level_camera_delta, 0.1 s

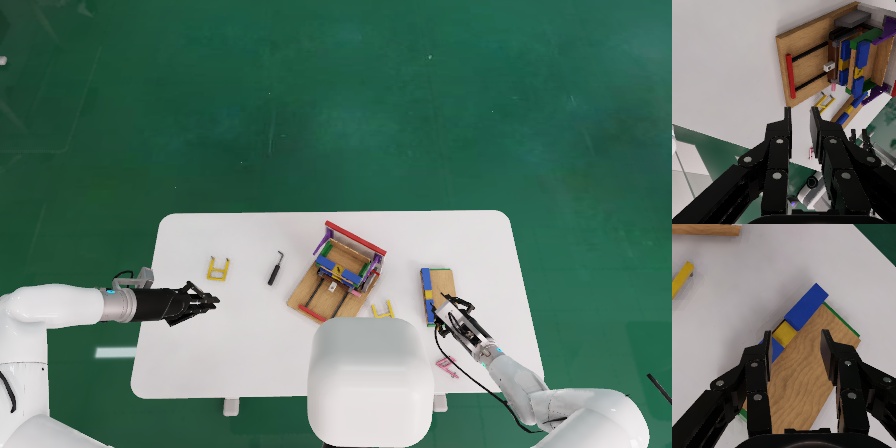R 317 1291 441, -28 61 74, 70 -40 59, 38. L -288 1100 368, 54 79 29, 51 -58 63, 15. Camera 1393, 1 88 47, 100 -1 0

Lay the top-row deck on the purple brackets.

R494509504495514512499 L500500500500500500501
